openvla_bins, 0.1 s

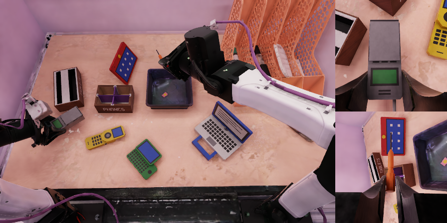R -6 -149 633, -41 -46 79, 61 50 61, 13. L -369 46 708, 61 -26 75, 64 72 -27, 46. Camera 701, 0 -48 -88

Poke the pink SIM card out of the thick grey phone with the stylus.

128 128 128 128 128 128 0 129 132 132 125 130 127 0
